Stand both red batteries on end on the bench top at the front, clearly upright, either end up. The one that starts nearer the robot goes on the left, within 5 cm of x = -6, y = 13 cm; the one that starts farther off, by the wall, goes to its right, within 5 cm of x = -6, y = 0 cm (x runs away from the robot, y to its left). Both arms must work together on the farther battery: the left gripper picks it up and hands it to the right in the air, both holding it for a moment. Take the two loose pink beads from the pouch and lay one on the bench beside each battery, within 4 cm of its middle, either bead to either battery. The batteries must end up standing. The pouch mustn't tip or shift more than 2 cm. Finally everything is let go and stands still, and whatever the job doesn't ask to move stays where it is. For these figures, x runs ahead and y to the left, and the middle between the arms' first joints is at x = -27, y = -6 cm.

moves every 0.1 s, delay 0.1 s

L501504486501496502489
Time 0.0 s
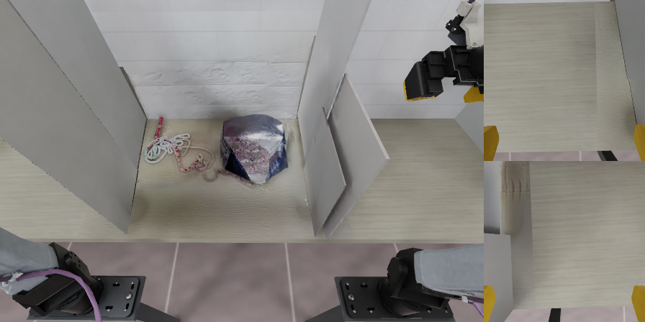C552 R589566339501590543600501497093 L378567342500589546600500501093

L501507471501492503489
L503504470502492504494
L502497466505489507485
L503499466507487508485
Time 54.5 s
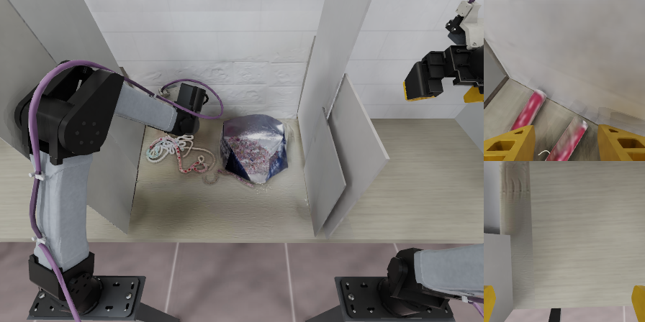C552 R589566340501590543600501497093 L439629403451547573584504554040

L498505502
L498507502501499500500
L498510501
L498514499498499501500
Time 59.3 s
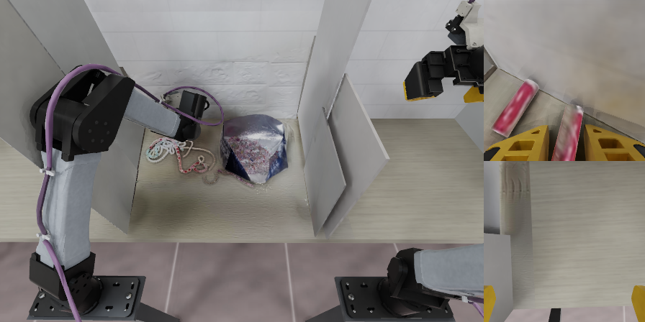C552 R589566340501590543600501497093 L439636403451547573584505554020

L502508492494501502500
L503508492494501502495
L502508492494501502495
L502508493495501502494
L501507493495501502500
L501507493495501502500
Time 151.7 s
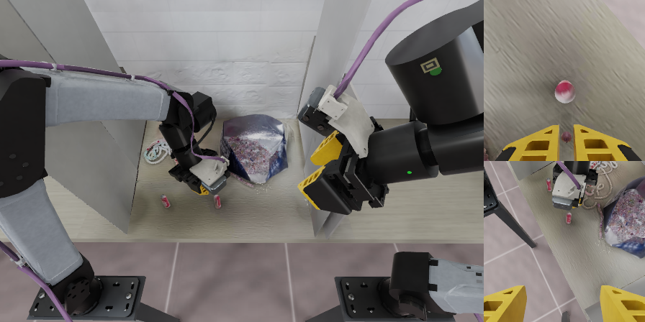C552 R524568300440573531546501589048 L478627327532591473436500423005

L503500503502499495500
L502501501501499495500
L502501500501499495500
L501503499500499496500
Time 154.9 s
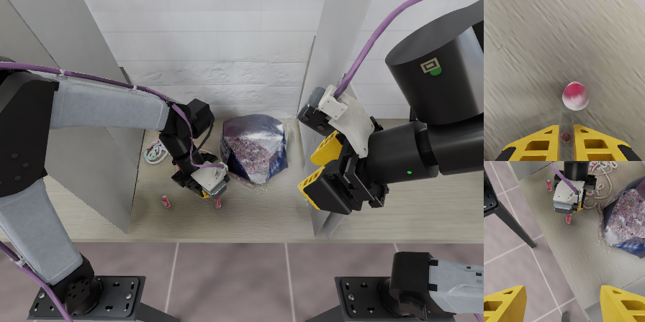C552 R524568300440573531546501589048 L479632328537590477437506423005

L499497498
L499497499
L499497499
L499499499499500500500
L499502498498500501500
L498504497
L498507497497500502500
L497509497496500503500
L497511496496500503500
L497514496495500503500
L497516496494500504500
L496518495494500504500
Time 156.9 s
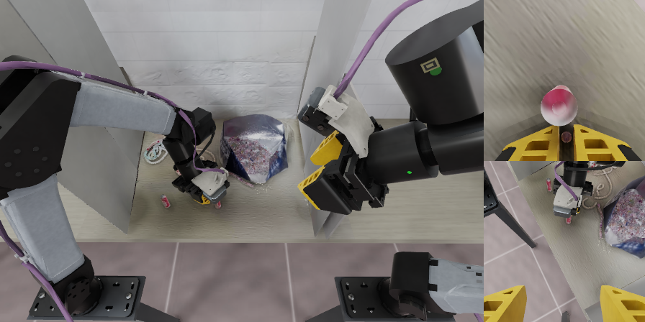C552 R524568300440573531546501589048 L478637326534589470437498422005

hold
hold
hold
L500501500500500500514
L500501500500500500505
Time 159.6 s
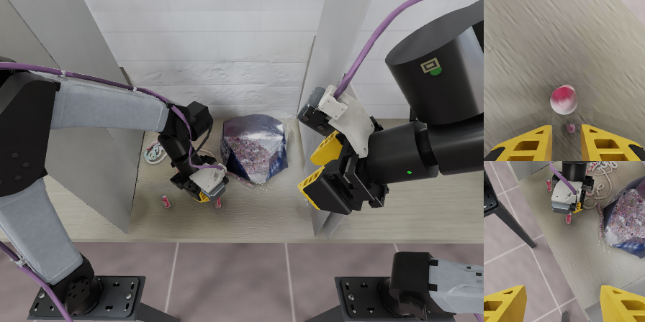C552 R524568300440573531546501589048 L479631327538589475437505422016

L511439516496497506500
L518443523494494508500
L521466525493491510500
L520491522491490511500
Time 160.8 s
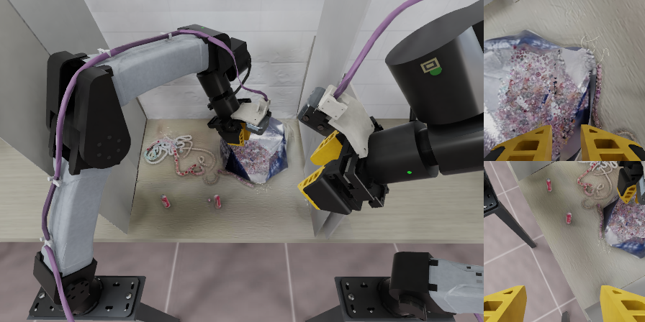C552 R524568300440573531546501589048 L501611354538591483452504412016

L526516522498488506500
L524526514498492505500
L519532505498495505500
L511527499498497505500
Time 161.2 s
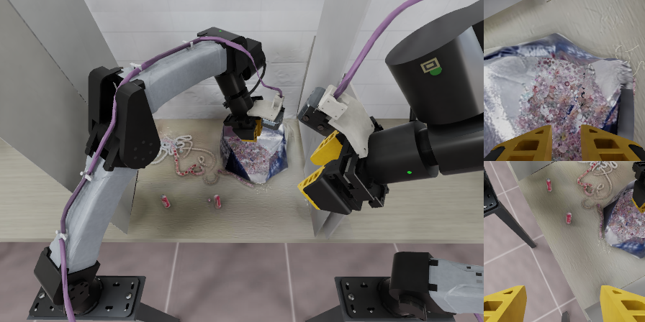C552 R524568300440573531546501589048 L508615360538591485459502409016

L512524500501500503500
L511526501502501502500
L510529501502501502500
L509526502502501502500
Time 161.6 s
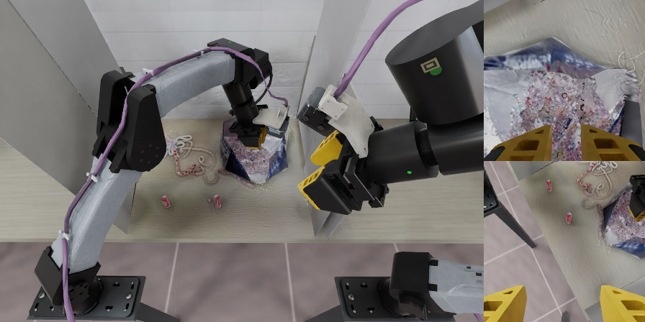C552 R524568300440573531546501589048 L511620359536592484458501409016

L509522503503501501500
L509520503502501501500
L507521502502501502500
L507519502502502502500
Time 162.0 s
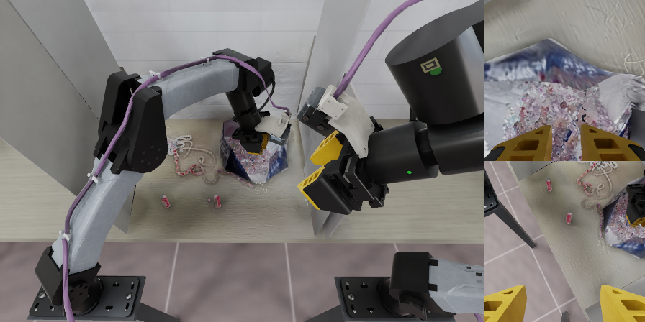C552 R524568300440573531546501589048 L513624358536592484457501410016

L507521501502502502500
L506522500501502502500
L505520500
L504517502
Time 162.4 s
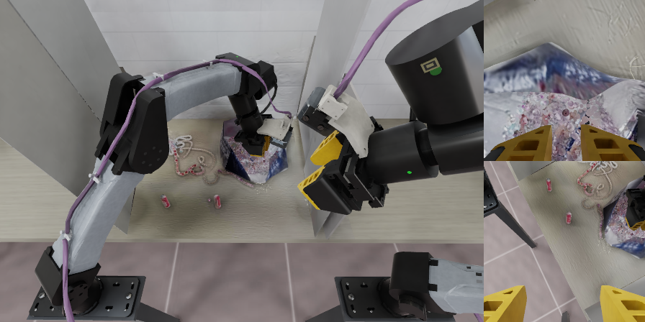C552 R524568300440573531546501589048 L514626358536592485456502410016

L503515502
L503514502
L503514502
L502514501
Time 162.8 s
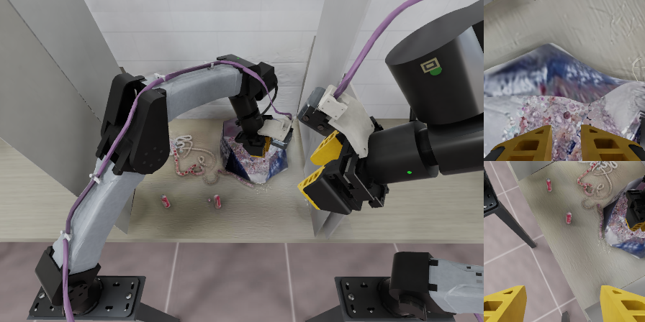C552 R524568300440573531546501589048 L514627358536592485456503410016

L502514501
L502514501
L502513501
L503513501
L503513502
L503513501
L503513501
L503512502
L502512502
L502512502
L502512502
L503512501
L503512501
L503510502
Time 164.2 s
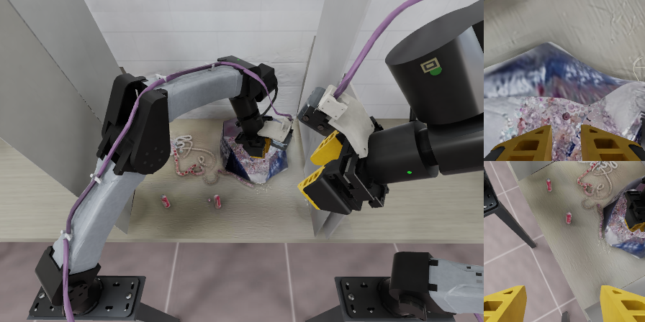C552 R524568300440573531546501589048 L514628358535592485456502410016

L503507502
L503506503
L503506503
L502506503
L503506503
L503506503
L503508503502501501506
L503510503502501501506
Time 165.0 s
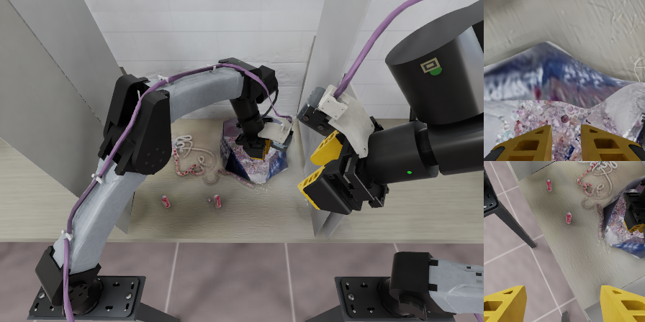C552 R524568300440573531546501589048 L514629358535592484456502410017

L504512504
L503514503
L502516502
L502516501500501502500
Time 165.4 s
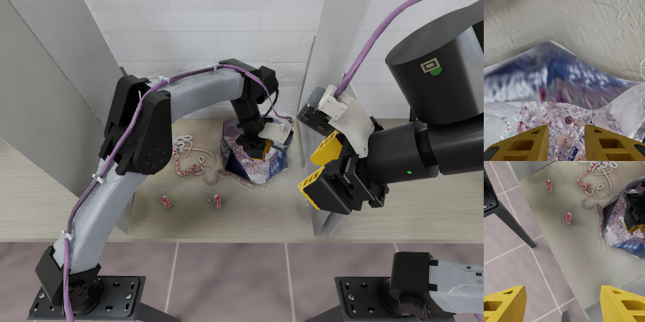C552 R524568300440573531546501589048 L515630358535592485456503410021

L501517500
L501517500499501503500
L501516500
L501516500
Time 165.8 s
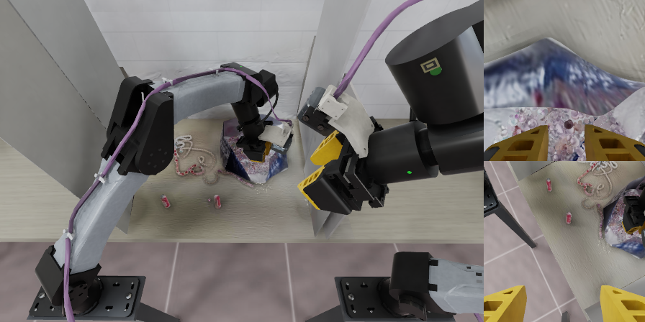C552 R524568300440573531546501589048 L514633358534593484456501410021

L501513500499501502500
L501512500
L501514499
L501514499499501502500
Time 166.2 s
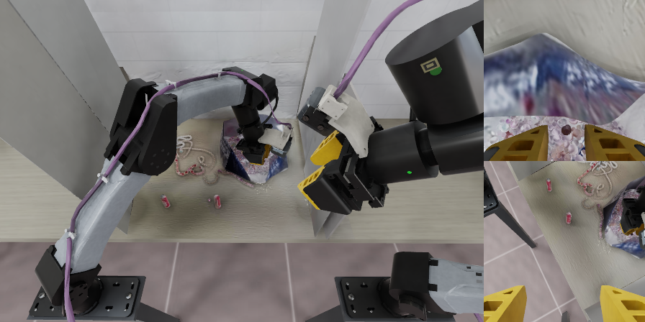C552 R524568300440573531546501589048 L514635358533593483456500410021

L500516499499501503500
L500519499498501503500
L500500500500500500500
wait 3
L501501498500501500495
L502501497500501500495
L502501497500501500494
L501501497500501500494
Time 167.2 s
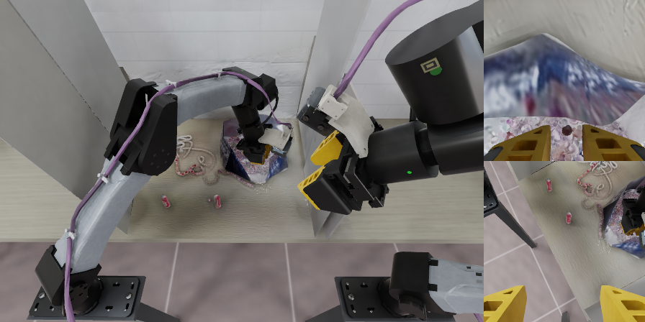C552 R524568300440573531546501589048 L514635358533593483456500410017

L501501497500501501494
L501501498
L501501498
L501501498
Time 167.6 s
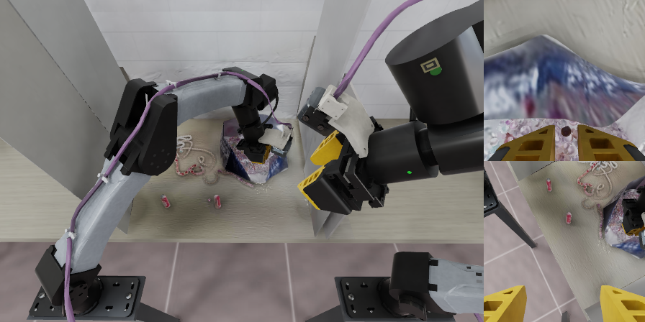C552 R524568300440573531546501589048 L514635358534593483455500410011

L501501498
L501501498500501501495
L501501498500501501495
L501501498
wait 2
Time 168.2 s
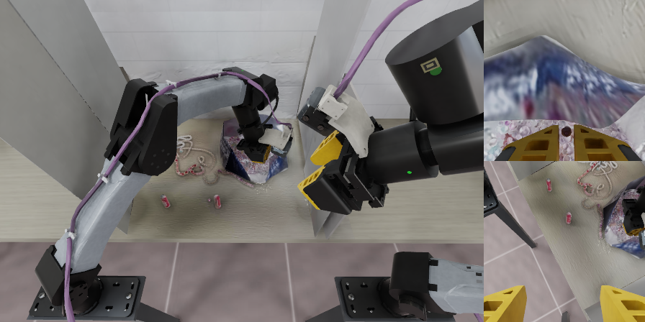C552 R524568300440573531546501589048 L515635358533593483455500411006

hold
L500501499500500501507
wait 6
L501491500501500499500
L502482502503500497500
L499470505504499497500
L497459508504497496500
L486443511502492498500
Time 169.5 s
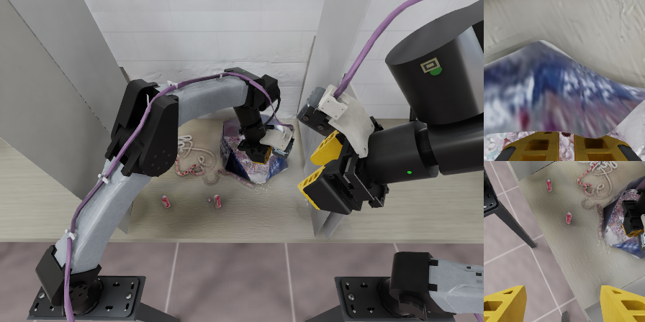C552 R524568300440573531546501589048 L515634357533593483455500411006

L476429513499486499500
L471430508499479501500
L467438501498474503500
L469449491499471504500
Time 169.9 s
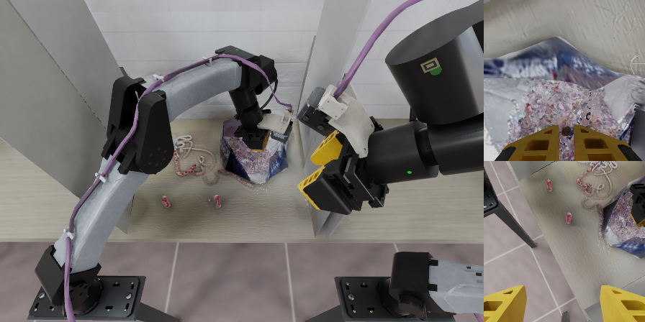C552 R524568300440573531546501589048 L510620360533593487466498406006

L475456487500470503500
L477464487502469502500
L482467492505468500500
L484470493507468498500
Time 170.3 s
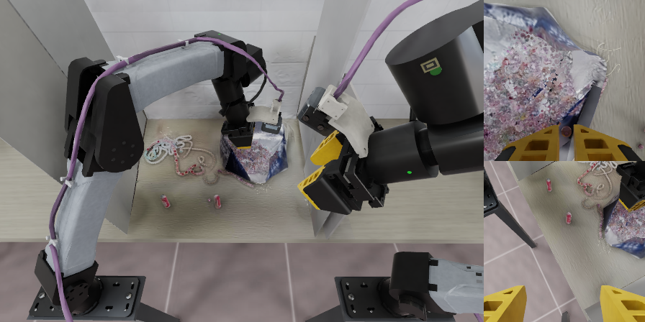C552 R524568300440573531546501589048 L502614353528595489489492401006

L485470493508468496500
L484473493508467496500
L484474494509467495500
L484478494508467495500
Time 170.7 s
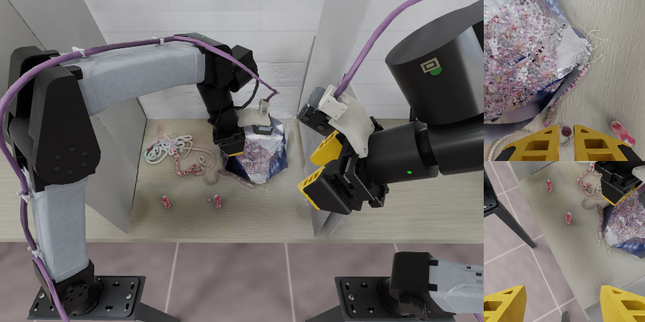C552 R524568300440573531546501589048 L494611345525597498520493402006

L484481494508467496500
L484483494508467496500
L483485494508467496500
L482486494507467496500
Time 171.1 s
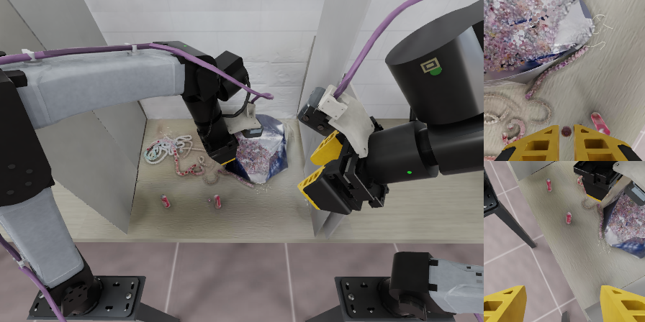C552 R524568300440573531546501589048 L489610339521598505543496410006

L482487495507467496500
L483488495508467496500
L482490494508467497500
L482489495508467497500
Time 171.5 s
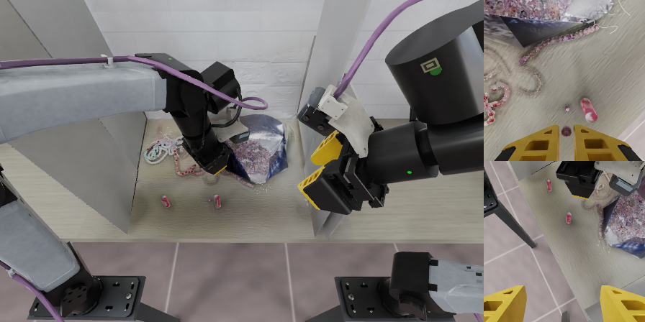C552 R524568300440573531546501589048 L483611333516598511566498425006

L482489496508467497500
L481490497509467497500
L480491496509467498500
L479492496509467498500
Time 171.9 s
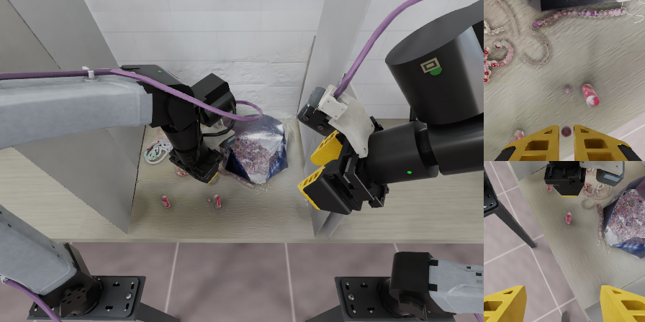C552 R524568300440573531546501589048 L477612328508598516584502446006

L478492496510466498500
L476493495510466498500
L475493494511467498500
L474493495512467498500
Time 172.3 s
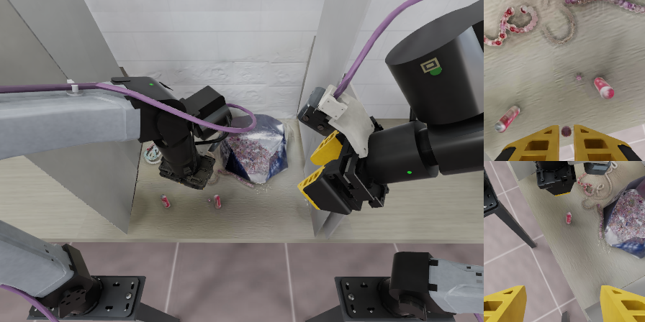C552 R524568300440573531546501589048 L472613324501598521596506471006

L473493494512467498500
L472493495513467498500
L470494494513467498500
L469495494514467498500
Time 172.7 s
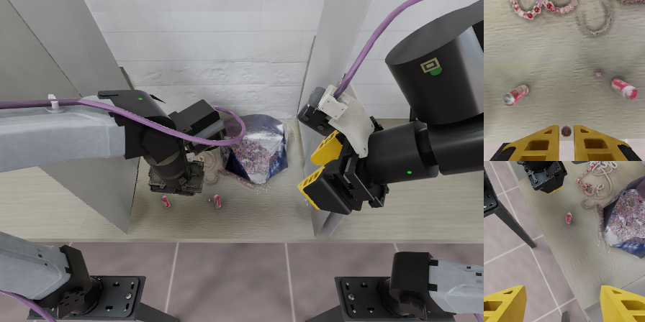C552 R524568300440573531546501589048 L466613320493596528600507502006

L468495495514468498500
L471500497515469497500
L473505499516471496500
L479515502515476494500
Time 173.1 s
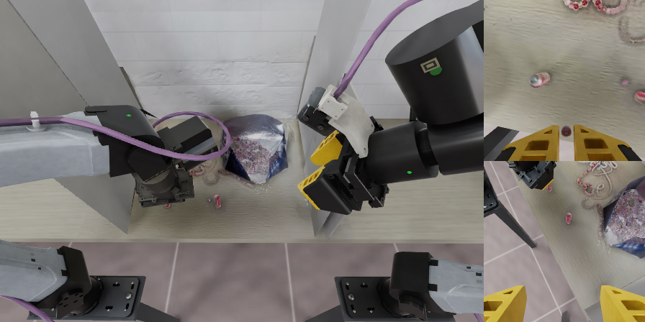C552 R524568300440573531546501589048 L459615317485593532597507525006

L488520507515481492500
L497512511514487491500
L503509513513491490500
L506508514512494490500
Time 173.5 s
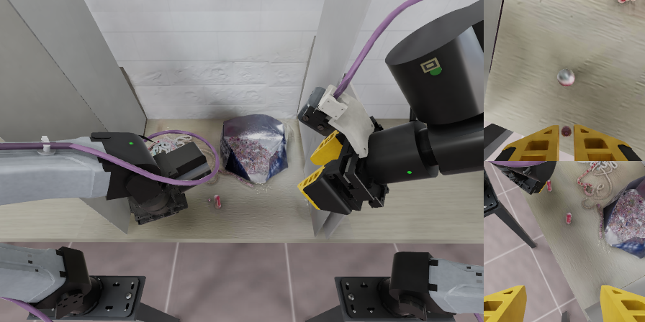C552 R524568300440573531546501589048 L454623315480592535592505539006

L504511512511495491500
L503507512510495492500
L504505512510496493500
L503503512510496493500
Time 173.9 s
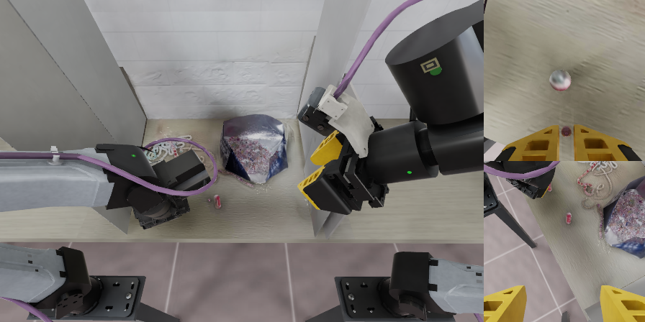C552 R524568300440573531546501589048 L455627316483591537591500541006

L501504511509496494500
L500505510509496495500
L501504510508497495500
L501504510508497495500
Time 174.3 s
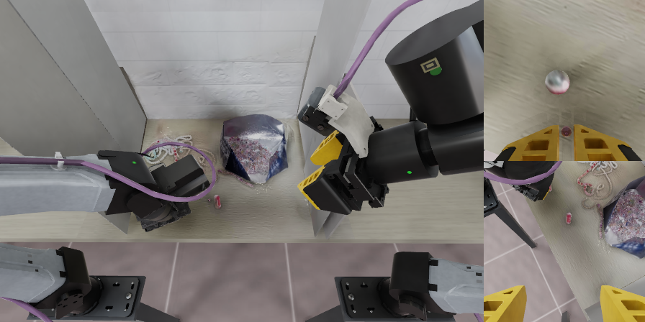C552 R524568300440573531546501589048 L455630316485591539591497541006

L501502509508497496500
L500500509507497496500
L499498509507497497500
L499498508506496497500
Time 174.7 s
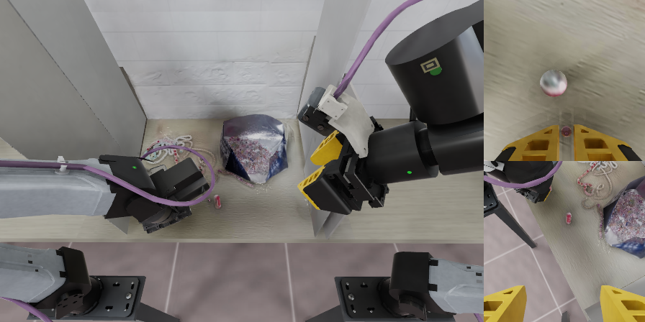C552 R524568300440573531546501589048 L456632317487591540591495541006

L498498508506497498500
L497498508506497498500
L497498508506497498500
L497498507506497498500
L497497507506497498500
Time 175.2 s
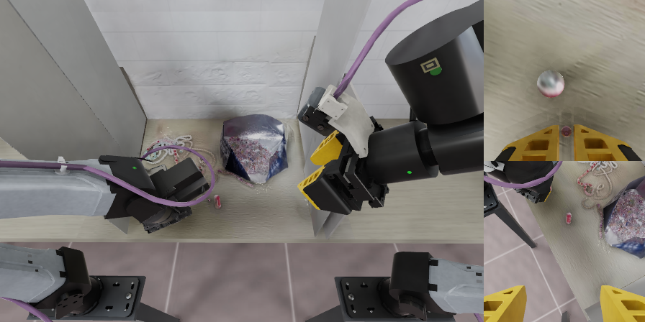C552 R524568300440573531546501589048 L456632317487591541591494541005

L497497507506497498500
L497497508506496498500
L497497508506497498500
L497497508506497498500
L498497508506497498500
L498497507506497498500
L497497507506497498500
L497497508506497498500
L497497508506497498500
L497497508506497498500
L497497507506497498500
L497497507506497498500
L499496506505497498500
L500495507505497498500
L500495507505497498500
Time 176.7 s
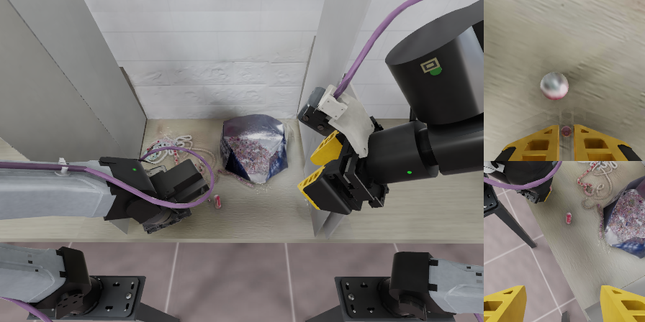C552 R524568300440573531546501589048 L456632317487590541591494541005

L500495506505497498500
L500495506505497498500
L498498506504497499500
L496501506503497500500
L496501506502497500500
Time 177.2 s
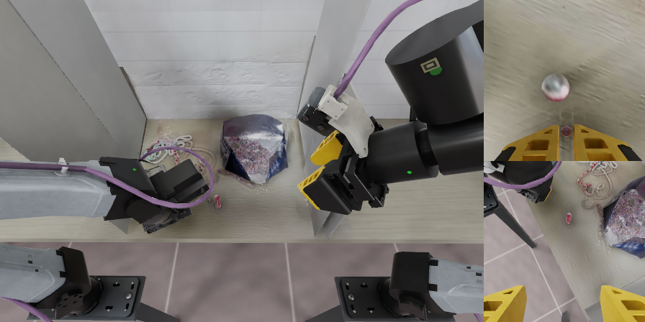C552 R524568300440573531546501589048 L455632317486590542591494542005

L495503506502497501500
L494505506501496502500
L494504506501496502500
L494504505501497502500
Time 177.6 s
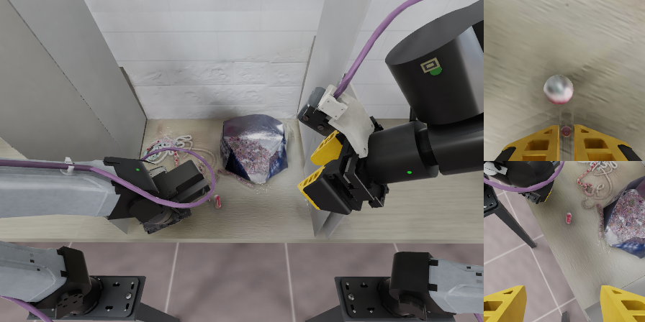C552 R524568300440573531546501589048 L455634317484590540590497543005

L495503505502497502500
L496505504501497502500
L495506504501497503500
L495506504501497503500
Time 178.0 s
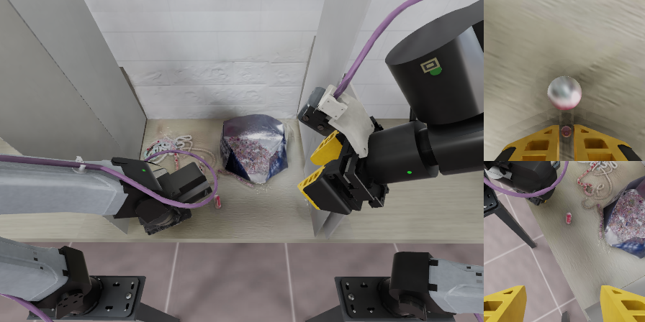C552 R524568300440573531546501589048 L454636317481590538590501543005

L495505504501497502500
L495505504501497502500
L500500500500500500500
hold
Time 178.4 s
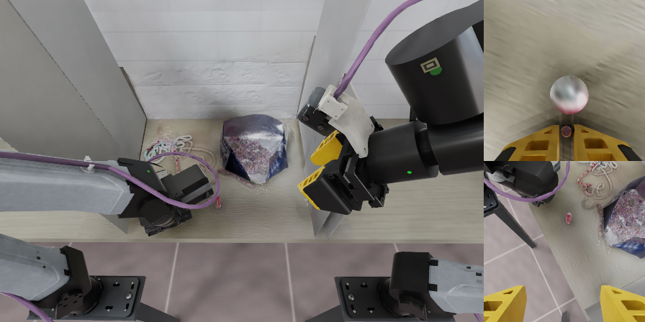C552 R524568300440573531546501589048 L453637316479590537590503543005

L500499500
hold
L498499501
L496499502501498500500
L496498503
L495498504501497501500
L495498504
L495498504
L495498504
L495498504
L496498503501498501514
L498498502501499501505
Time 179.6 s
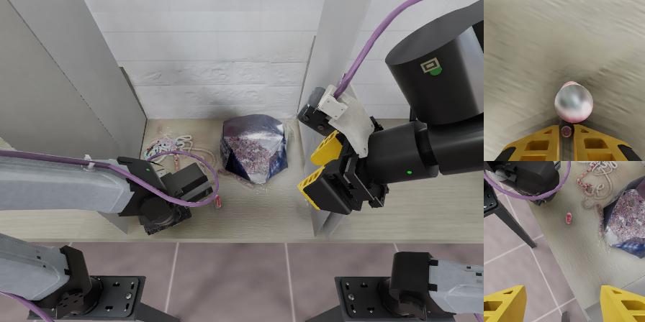C552 R524568300440573531546501589048 L452637317478590537590503544008

L499498501
L499498501501500500495
L499498501
L499498501
